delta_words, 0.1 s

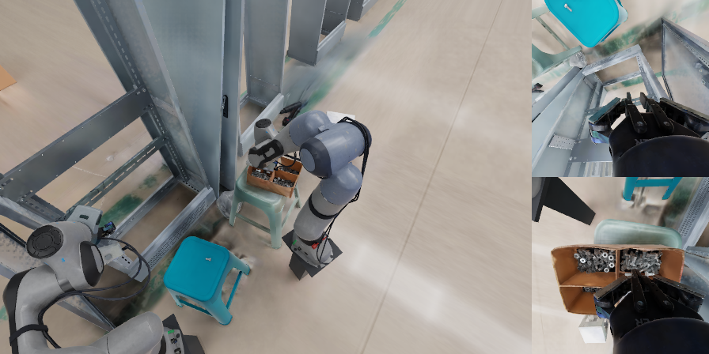R -2 1108 756, 3 100 -3, -95 3 32, 4. L -565 835 301, -26 89 36, -83 -2 -56, 26. Camera 1208, 0 84 54, 100 0 0

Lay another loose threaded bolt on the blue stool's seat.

R left 20 up 66 near 18 tipaway 2 cw 1 tipleft 1 close 4 L right 0
